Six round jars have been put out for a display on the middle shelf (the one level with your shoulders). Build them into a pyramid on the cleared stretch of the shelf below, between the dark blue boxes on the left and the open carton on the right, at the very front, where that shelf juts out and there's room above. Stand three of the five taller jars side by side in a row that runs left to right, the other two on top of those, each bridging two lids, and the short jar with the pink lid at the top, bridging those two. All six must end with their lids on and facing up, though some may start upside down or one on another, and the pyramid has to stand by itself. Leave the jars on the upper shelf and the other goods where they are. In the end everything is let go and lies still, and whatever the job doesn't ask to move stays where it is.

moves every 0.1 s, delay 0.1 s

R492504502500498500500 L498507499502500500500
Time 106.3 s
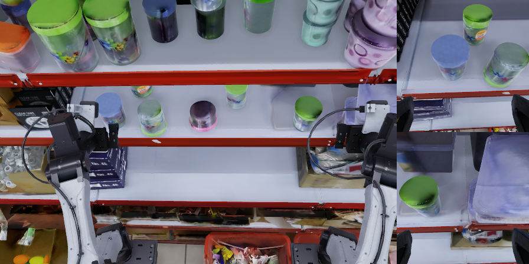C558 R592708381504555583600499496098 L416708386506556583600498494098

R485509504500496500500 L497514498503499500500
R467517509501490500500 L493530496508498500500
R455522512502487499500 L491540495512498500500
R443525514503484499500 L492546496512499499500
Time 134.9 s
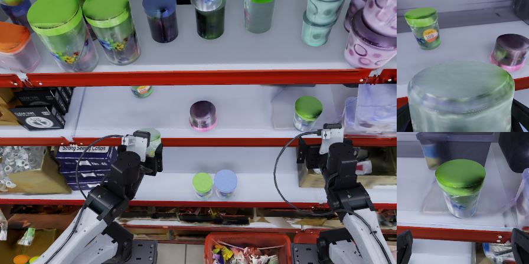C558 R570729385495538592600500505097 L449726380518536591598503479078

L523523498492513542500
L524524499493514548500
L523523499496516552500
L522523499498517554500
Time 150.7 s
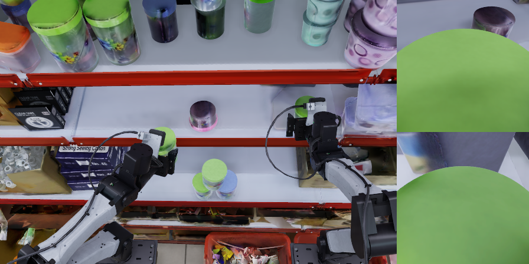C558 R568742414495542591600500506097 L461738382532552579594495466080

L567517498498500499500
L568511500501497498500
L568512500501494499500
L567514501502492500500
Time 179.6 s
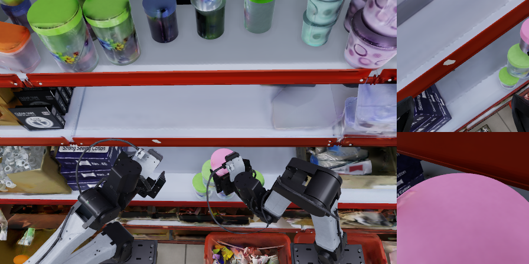C558 R501773385452534581586502551087 L447730367525554581584529455098

R510511503499503496500 L489513510498485473500
R509509502499502497500 L494513506498491480500
R508508501499502497500 L500513503498497488500
R508508501499502497500 L502513502497500494500
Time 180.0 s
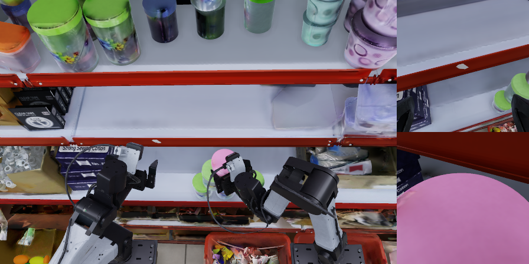C558 R502774386453534581587502550087 L442730371522545586596504473098

R507508500499502497500 L504513501497501497500
R507508500499502497500 L503512501497501499500
R507507500500502497500 L503512502
R506505500 L502512502
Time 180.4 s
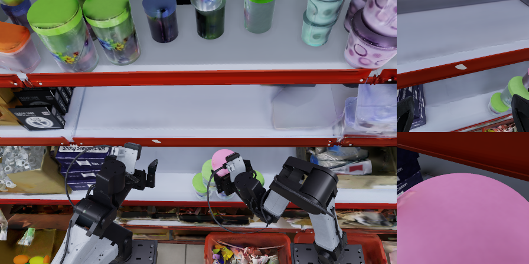C558 R502775386453535581587501550087 L442730371523545586596501474098

R506504500 L502510501
R504502500 L501507501
R504502499 L501504501
R503502498 L500502501
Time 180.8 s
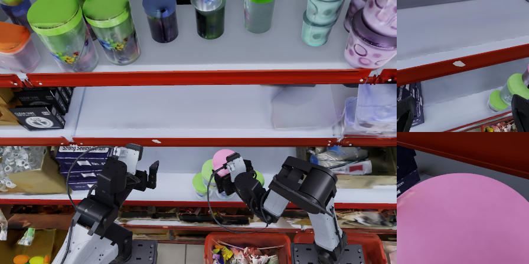C558 R503775386455535582587500549087 L443733371524547585596500472098

R502502498
hold
hold
hold
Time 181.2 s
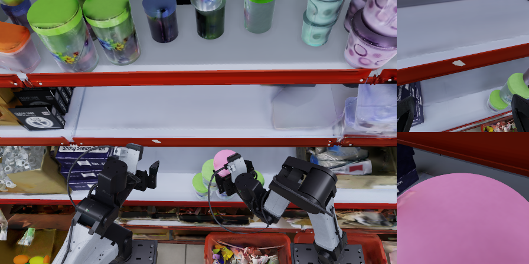C558 R504776386455536582588499548087 L443733371524547585596500472098

R499500500499499500514
R499500500500499500511
R499500500500499500507
hold
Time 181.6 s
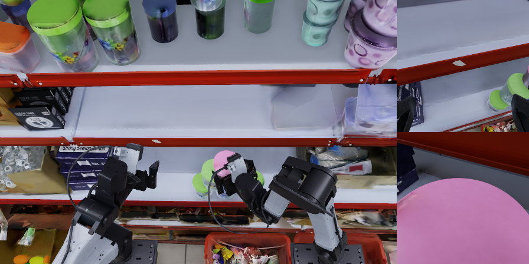C558 R504776386455536582588499548097 L443733371524547585596500473098

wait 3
R499501499
R500501497
R500502496
R503501493499500500500
R503500489
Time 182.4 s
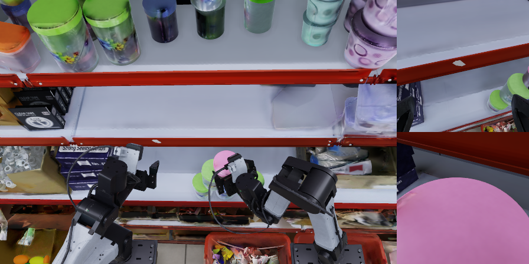C558 R504776386455536582588499548097 L442733371524547585596500473098

R506496484
R507489480
R512478476501500503500
R517471474501500504500
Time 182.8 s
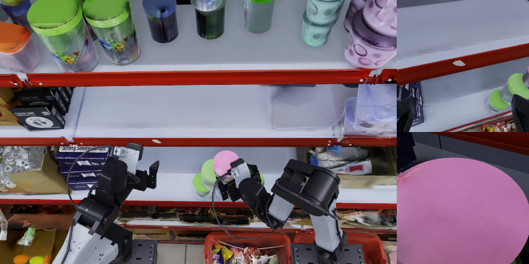C558 R507777381455539580587497550097 L442733371524547585596500473098

R525462476499502505500
R529455478498504505500
R532444483496511505500
R533438487496517505500
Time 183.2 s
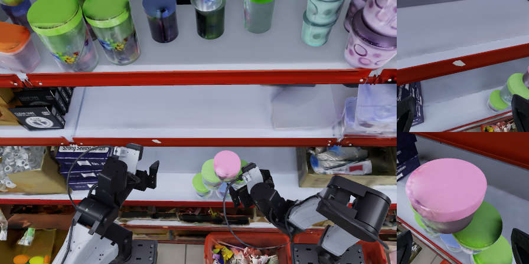C558 R518769371457546578587496550097 L442733371524547585596500473098

R530433493499521507500
R524427499503523510500
R518441502504520509500
R514454503505517509500
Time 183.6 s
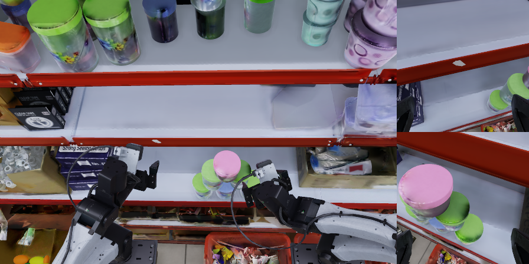C558 R529755366473554580593494536097 L442733371524547585596500473098

R507468504505512508500
R503476503505508507500
R500480503504505506500
R499483502504503505500
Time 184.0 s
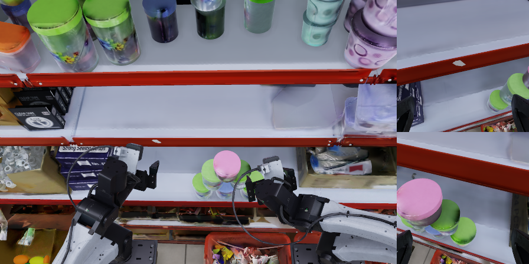C558 R532749367479552583596496526097 L442733371524547585596500473098

R498483502504503505500
R498483502503503505500
R498485502503502504500
R500491501502501502500
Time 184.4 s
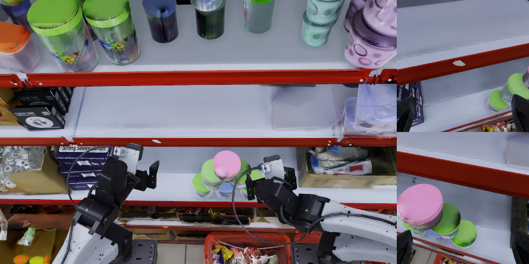C558 R531746367479549585597498525097 L442733371524547585596500473098

R500497500
hold
hold
hold
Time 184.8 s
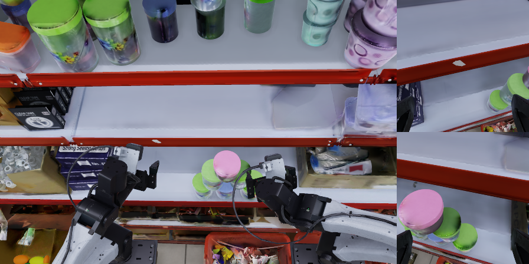C558 R531745367480548585597499524097 L442733371524547585596500473098

hold
hold
hold
hold
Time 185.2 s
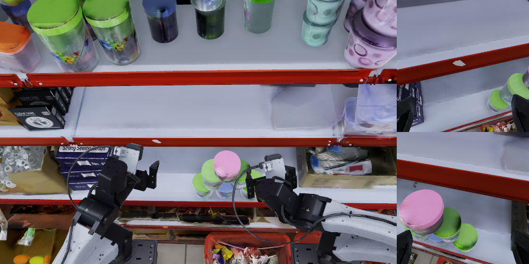C558 R531745367480548586597499524097 L442733371524547585596500473098

hold
hold
hold
hold
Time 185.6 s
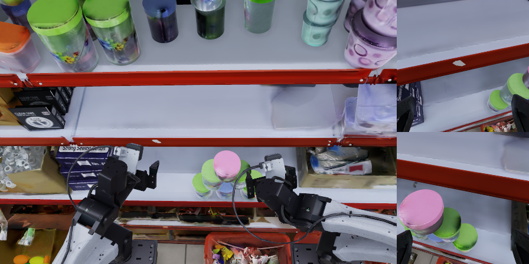C558 R531745367480548585597499524097 L442733371524547585596500473098

hold
hold
hold
hold
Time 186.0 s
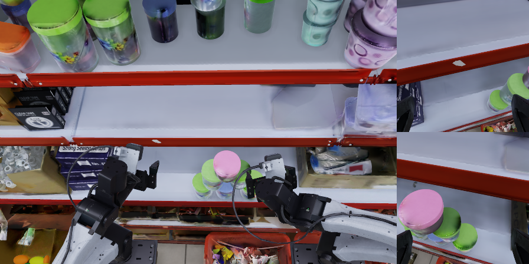C558 R531745367480548585597499524097 L442733371524547585596500473098

done
